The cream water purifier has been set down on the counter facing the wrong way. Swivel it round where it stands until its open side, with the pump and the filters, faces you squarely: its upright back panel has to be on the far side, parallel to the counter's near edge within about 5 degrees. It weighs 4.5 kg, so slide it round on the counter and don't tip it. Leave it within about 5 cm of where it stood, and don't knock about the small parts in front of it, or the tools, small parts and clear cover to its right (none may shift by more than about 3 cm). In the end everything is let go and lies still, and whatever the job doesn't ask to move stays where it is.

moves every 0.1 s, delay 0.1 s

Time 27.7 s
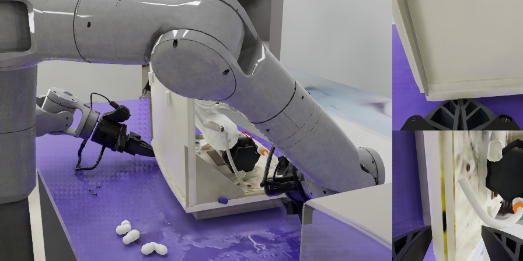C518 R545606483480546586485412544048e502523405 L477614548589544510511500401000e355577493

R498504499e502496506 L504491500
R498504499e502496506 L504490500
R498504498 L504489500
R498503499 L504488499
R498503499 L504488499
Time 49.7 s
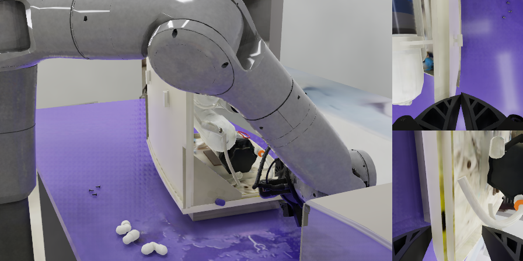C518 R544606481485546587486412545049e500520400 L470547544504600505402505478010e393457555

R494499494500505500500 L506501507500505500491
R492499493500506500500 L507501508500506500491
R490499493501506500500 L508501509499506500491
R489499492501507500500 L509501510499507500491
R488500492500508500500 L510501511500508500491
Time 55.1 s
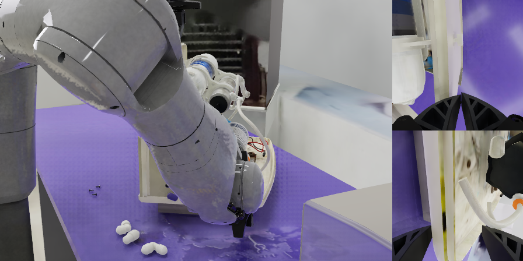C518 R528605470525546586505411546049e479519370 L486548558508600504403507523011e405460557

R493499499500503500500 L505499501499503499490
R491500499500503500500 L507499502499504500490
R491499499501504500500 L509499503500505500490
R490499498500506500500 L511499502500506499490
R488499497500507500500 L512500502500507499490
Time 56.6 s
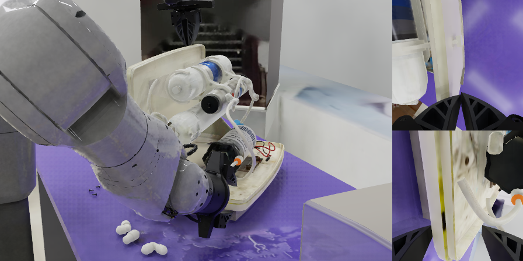C518 R521606467545545577516411543049e469523363 L495547561510599501411509544011e411464559

R510500503 L493501499
R511499503 L495501500
R512499503 L497502501
R507500502e507497505 L497502501
L497502501
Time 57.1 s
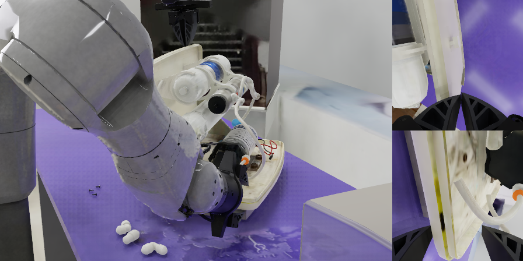C518 R526605468545545577515411543049e473521366 L494547560510599501411509544011e410464559

L497502501
L498502501
L498502502
L498501502
R499503500 L499504501
R498505500 L499506501
R498508500499500501514 L499506501500500501540
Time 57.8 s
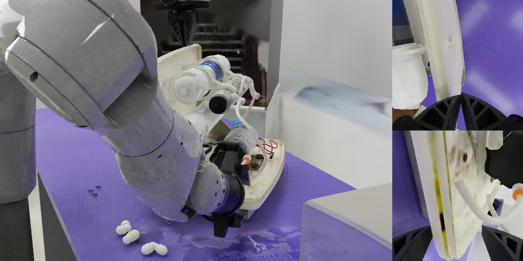C518 R527606468545544578514411542052e474521366 L494547560511599501411510544015e410464559

R498509500499500501510 L498506502500500501540
R494509494 L497505501500500501535
R490510485 L497502500500500501515
R492510486498501502500 L498502501
R493510485498502503500 L498501501
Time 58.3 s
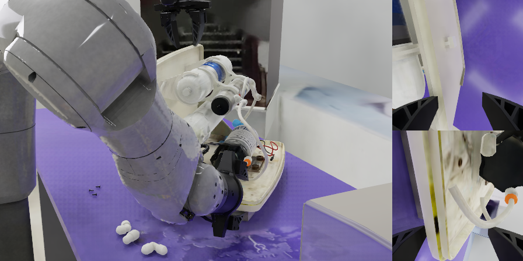C518 R525604468545542579512410541060e471522365 L494547561511599501411509544053e410464559

R491509482497501503500 L498500500
R490508479497502502500 L498499500
R491508478497502502500 L499499500
R492513480496502504500
R501514484496497502500 L499501500500499501500
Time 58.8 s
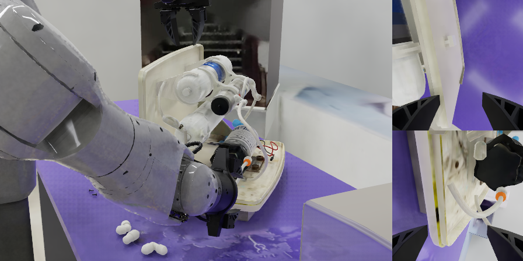C518 R523601463545541580511409540059e462526359 L494546561511599501411509544053e409463559

R505516488496490501500 L498501500501498502500
R509517486495491500500 L498502500502498502500
R510517488494489499500 L498502500502498501500
R510516489494487499500 L498502500502497501500
R509517488494491500500 L498502500
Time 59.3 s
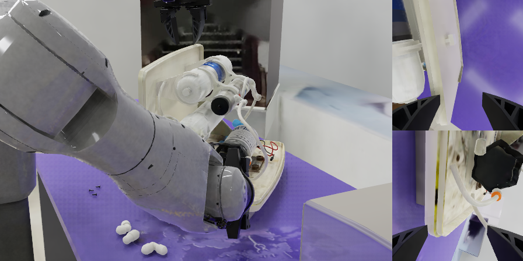C518 R527600463527539588496409541059e467524362 L494545561510599504409508541053e410463558

R508517490494490499495 L498502500501498502500
R509517492494485498495 L498502501501498502500e505496491
R507520489494491500500 L498503501e504496491
R507520490493491499500 L498502501502498502500
R507518493494486498500 L498502501502497502500
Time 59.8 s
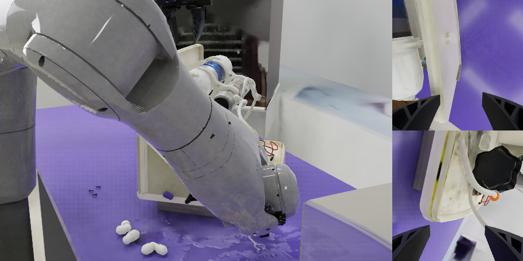C518 R531599464510538592482410539054e480518371 L493545561509599506408506538053e411461555

R508517492494491499500 L499502501
R507519492493492499500 L499502500501498501500
R506517493494488498500 L498502500502497502500
R508516494494491498500 L498502500502498502500
R507517493494492498495 L498502501
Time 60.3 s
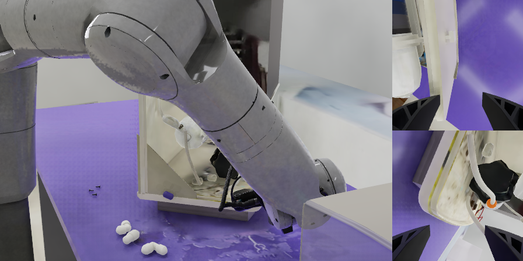C518 R535598467490539591468412534053e491516383 L493545562507599509406503535053e412460553

R505517494494491498495 L498501501501498501500
R507516495494491497500 L498501501501497501500e503496491
R505516493494495498500 Le504496491
R505517493494496499500 L499501502502499501500
R504516494495495499500
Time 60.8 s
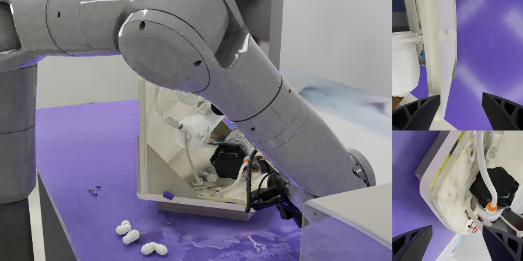C518 R536598469479540589460413530050e496517391 L493545562506599510406502533053e412460551

R505516495495495498500 L499501501501498501500
R504516493495495498500
R504516493494496498500
R505516493494497498500 L499500500501499501500
R504515492495499499500 Le503497493
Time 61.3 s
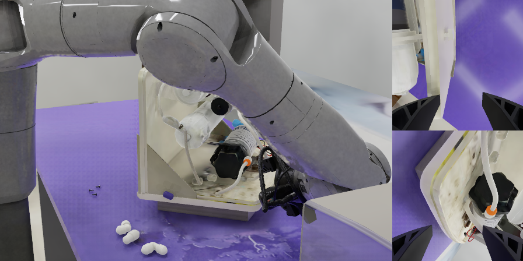C518 R537598472470542586454415526050e499519397 L493545562505599511405501532053e413459550

R503516491495500499500
R503515491495499499500e501507501 L501499501501499500500
R504514492495498498500
R505514493496499498500
R504515493496499498500 L499500500500499500500
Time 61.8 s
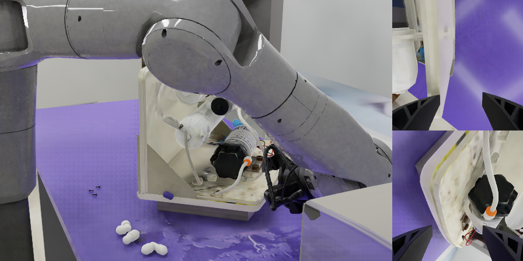C518 R538598473466542584452415523050e500520400 L493545562505599512405501531053e414459549

R503515493495498499500
R504515493495498499500 L500500500501499501500
R504515493495498498500 L500500500e503497492
R504516492495499498500
R504515493495499498500
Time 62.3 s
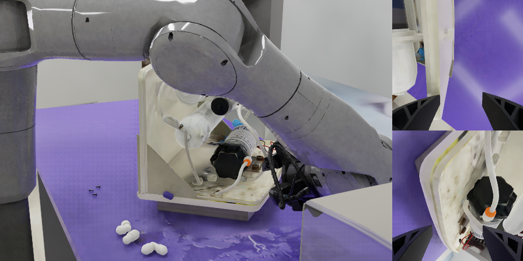C518 R538598474462543582450416521050e502522404 L493545562504599513405500530053e414458547

R503515492495498498500 L500499500501499500500
R504514492496499498500
R504515490495501498500
R503515490495502499500e498505495
R503514490496502499500e498505495
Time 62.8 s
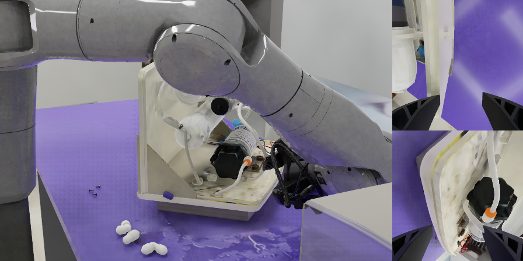C518 R538599475460544580448417520050e502523406 L493545562504599513404500529053e414458547

R504515489496502499500
R503510492497501499500
R501506496
R500504498
R500502499
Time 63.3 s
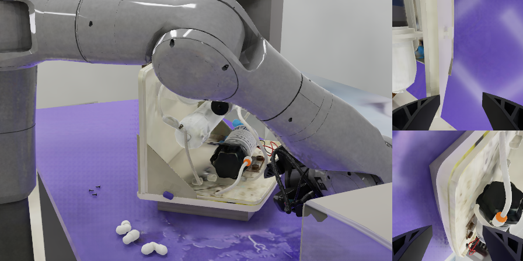C518 R539601473461547579448418523050e502524406 L493545562504599514404499529053e415458546

hold
hold
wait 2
R499504504 L501503499500499500492
R497508508 L503505499499498500492
R496509511 L503508498499498500495
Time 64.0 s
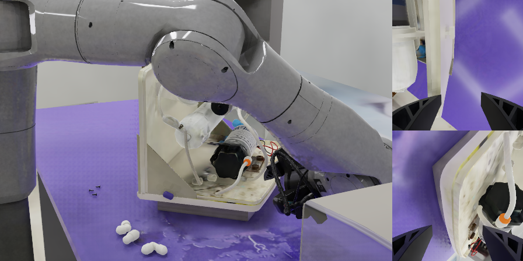C518 R539603473462547579448418523050e502525406 L493545562504599513404500528047e415458546

R495509512501499499500 L503508499
R496506509 L501506499
R496503509 L501505499500499500494
R497502510 L501505499500499500494
R496502511 L501506498
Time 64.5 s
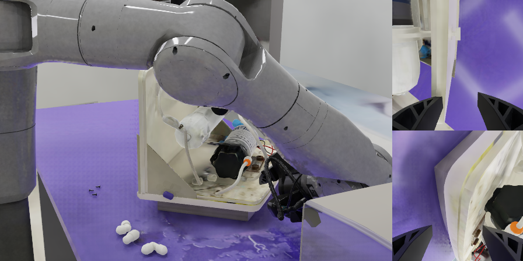C518 R537606478462547579447418523050e502526408 L495548561504599513403501526041e416459546

R496502510 L501506499
R496502510 L500505499
R496502509 L500504499
R497501506 L500503500
R498500506 L500503500
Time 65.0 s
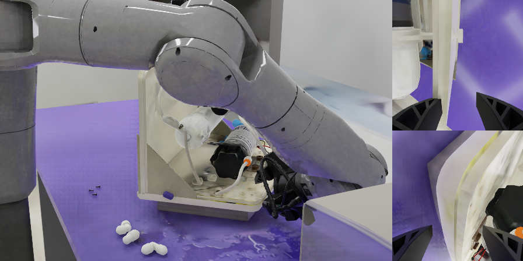C518 R536608481462547579447418523050e502527409 L495549561504599513403501526041e417459546

R498499507 L501503500
R497499508 L501503500
R498499507e499503498 L500502500
R498499506e499503498 L500501500
R499499504 L500502500
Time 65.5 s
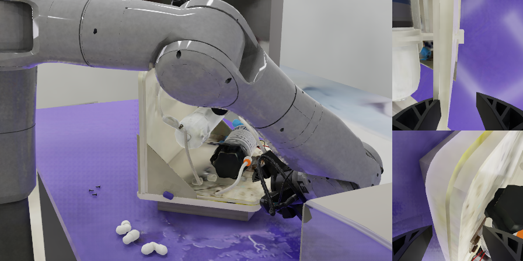C518 R535608484461547579446418522050e502527409 L495550561504599513403501526041e418459546

R499499504
R499499503
R499499502 L500501500500500500460
R500499502 L501501500500500500460
R501498502 L500500500500500500474
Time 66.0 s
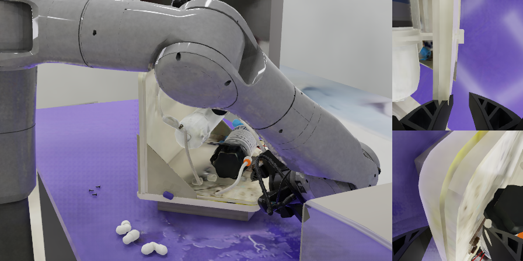C518 R534608484461547579447418522050e502527408 L495550561504599513403501526010e418459546

R501498501 L500500500500500500491
R500499501 L500500500500500500491
L500500500500500500491
R499497501 L499497499
R499495501 L499495498
R500493500 L498492498
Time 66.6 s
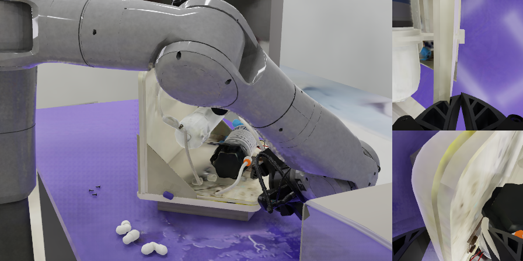C518 R534607485461547579446419523050e502526408 L495550561504599513403500526010e418459546

R499491499 L498490498
R500492500 L501491498
R500493501501500501495 L504491499
R500494501501500500495 L505491499
R500494502502500500495 L505491500
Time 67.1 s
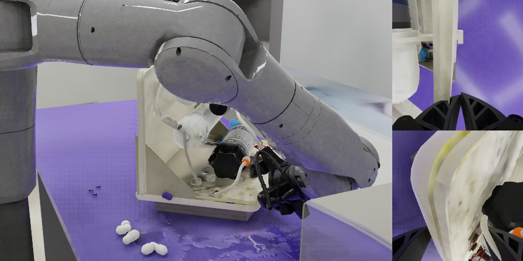C518 R534607484462549578446419524050e502525407 L493550560502599513403498526010e417459546

R500493502 L505491500
R500494502 L505492500
R500494503 L504493500
R500495503502500500507 L503495501
R501495503 L502497501
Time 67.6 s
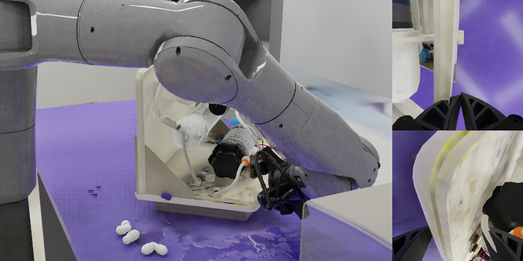C518 R534606484461548579447419524050e502525407 L494548560503599513403500526010e417459546

R501496503 L502498501
R501496502 L501499501
R501497502
R501497502
R501497502
R501498502
R501498501
R501498501
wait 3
R499499500 L501500500500501500491
R498499500499500501500 L502500500
R496499498499501502500 L504500501500503500491
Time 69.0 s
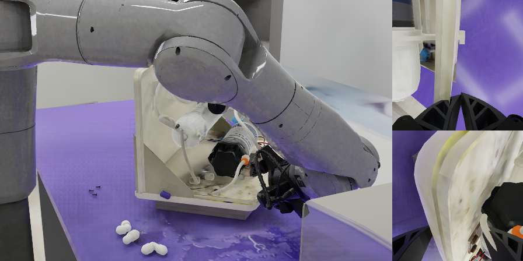C518 R534605484461548579447418523050e502524406 L495548561504599513404501527010e417459546

R494500497 L505501501500504501491
R491501495499502503500 L507502501500506501491
R489501494498503503500 L509502500500507501491
R486502492497504504500 L511502500499508500491
R484502492498504505500 L512502500499509500491
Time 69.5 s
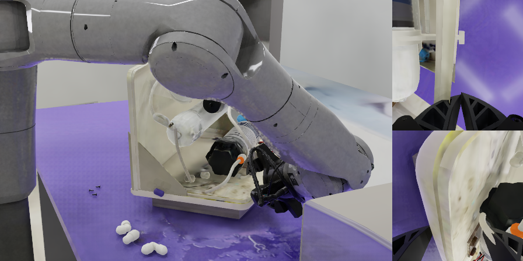C518 R531604482464548580451417527050e501522402 L499547562506599513407500536010e419460547

R487502494499502504500 L509502499500506501491
R487503494498501503500 L509502499500506501491
R486503494498502503500 L511502499500508501491
R486502494498502504500 L509503498499506500491
R487502495498502504500 L508503497499506500491
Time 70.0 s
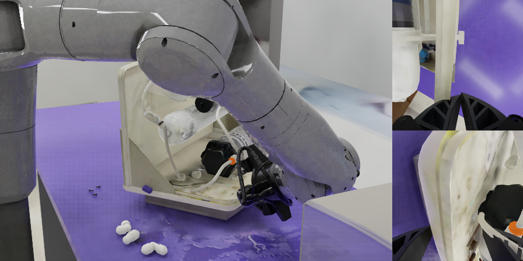C518 R526604480466548581456416531050e498520395 L504547563507599512411500546010e423463548

R487503495498502503500 L509502497500506501491
R486503496499502503500 L509502497500506501491
R488502496499501503500 L507502497500505500491
R488502497499501503500 L506502497499504500491
R488502497499501503500 L506502497499504501491
